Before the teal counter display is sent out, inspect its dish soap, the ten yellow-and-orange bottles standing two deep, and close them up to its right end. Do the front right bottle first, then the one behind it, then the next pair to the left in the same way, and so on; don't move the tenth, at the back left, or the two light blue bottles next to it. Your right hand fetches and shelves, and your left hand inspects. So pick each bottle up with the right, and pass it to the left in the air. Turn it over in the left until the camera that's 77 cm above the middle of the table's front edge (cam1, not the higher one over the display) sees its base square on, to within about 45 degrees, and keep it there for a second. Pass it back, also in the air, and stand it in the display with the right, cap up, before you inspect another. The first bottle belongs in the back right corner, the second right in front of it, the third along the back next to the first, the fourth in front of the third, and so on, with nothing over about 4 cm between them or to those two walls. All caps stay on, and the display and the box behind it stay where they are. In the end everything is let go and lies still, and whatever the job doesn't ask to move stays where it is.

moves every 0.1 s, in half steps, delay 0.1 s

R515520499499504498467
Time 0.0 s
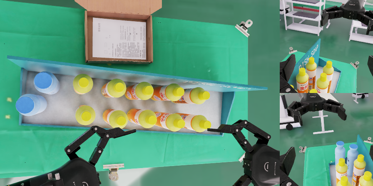C576 R548602226402514512512504599108e655593163 L527604228597512521522490403107e426595157

R529538499501508497467
R542554499498512496476 L508506512504500498469
R547560499497514495494 L514512524504498496469
R544560498497514495500e520488450 L519512524504498494477e515512517
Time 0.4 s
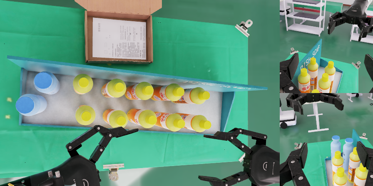C576 R554609226403516518518502598076e657593157 L528605230597511521522491403091e427596158

R543560497496514496500e519486453 L523514529505500493493e518514522
R547564497495514494500 L525516537507498492500
R548564498496514493500 L529512541509498491500
R530540496496508497500 L522508522506500495500
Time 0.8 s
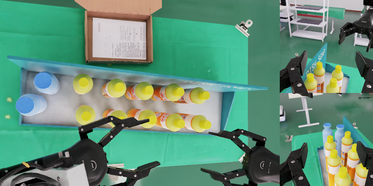C576 R563621226406519527528501596076e660592148 L531609236597506523524495403076e431600162

R530540496496508497500 L520504517504500496500
R538548499498512496500 L518510522506498495500
R544562498496514496500 L522514527505498493500
R527540496496508497500 L518506513e512502521
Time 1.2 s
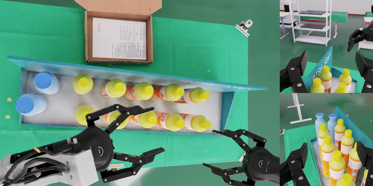C576 R570630226408522533534501594076e660593143 L535611242597502525525499403076e436603166

R525538496497508499500 L511498504e498492510
R538548499501512497500 L498496505
R543562497496514497500 L496498504
R524536495496508497500e500498487
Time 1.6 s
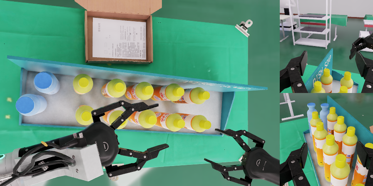C576 R577640226412525540541501591076e659594139 L537612242597500524524499403076e437604168

R523534497496508497500e501498488
R538548499498510496500
R546564497497514495500
R522536496497508499500
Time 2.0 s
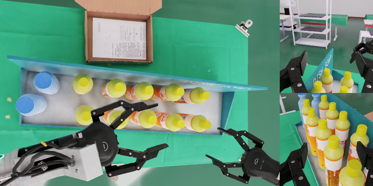C576 R584649226415528546548500588076e658595136 L536612243597500525525499403076e437603168

R523538497497508499500 Le493490504
R534550501498510496500 Le491488504
R539558498496514497500 L497498504
R535552498498512496500
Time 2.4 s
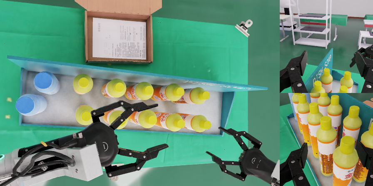C576 R591658225420530551554500584076e656598134 L536612243597500525525499403076e436602168

R528544497497510499500
R522534500497508499500
R516526501
R509514500500502500500
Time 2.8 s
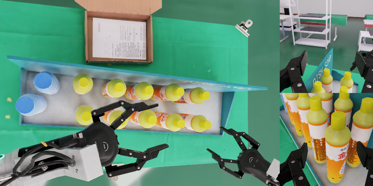C576 R597667225424533556559500581076e654601134 L537612242597500524524499403076e436602168

R506510504500504500500e501500502
R508512503
R512516496499504498500
R508510503 Le493490504
